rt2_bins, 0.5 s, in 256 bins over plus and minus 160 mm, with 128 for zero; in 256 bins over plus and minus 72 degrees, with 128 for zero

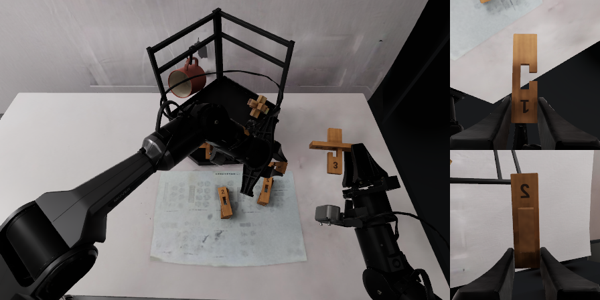R 284 -236 313, 94 17 31, -32 3 95, 24. L 295 -102 244, 11 -65 -75, 85 -33 41, 24. Camera 10 2 715, 57 2 -82, 2 -100 -1

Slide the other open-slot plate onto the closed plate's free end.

0 128 128 127 128 128 129 225 132 111 178 108 142 134 224
